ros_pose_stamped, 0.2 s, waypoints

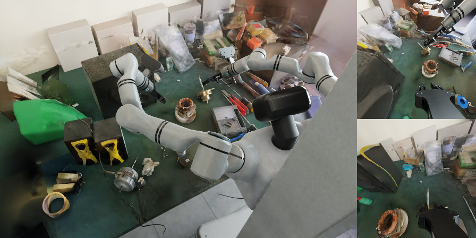R 557 -14 98, 51 40 -76, 33 -91 -26, 26. L 464 249 161, 22 -44 -87, -90 -45 0, 27. Camera -313 430 1015, 59 -20 -78, -32 -95 0
right_pose: {position: {x: 0.5570, y: -0.0137, z: 0.0975}, orientation: {x: -0.930, y: -0.120, z: -0.298, w: 0.178}}
right_gripper: {position: 0.0257}
left_pose: {position: {x: 0.4637, y: 0.2490, z: 0.1610}, orientation: {x: 0.822, y: -0.509, z: 0.215, w: 0.135}}
left_gripper: {position: 0.0268}

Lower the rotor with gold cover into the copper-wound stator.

right_pose: {position: {x: 0.5570, y: -0.0136, z: 0.0977}, orientation: {x: -0.930, y: -0.119, z: -0.298, w: 0.178}}
right_gripper: {position: 0.0264}
left_pose: {position: {x: 0.4634, y: 0.2527, z: 0.1634}, orientation: {x: 0.818, y: -0.513, z: 0.220, w: 0.138}}
left_gripper: {position: 0.0280}
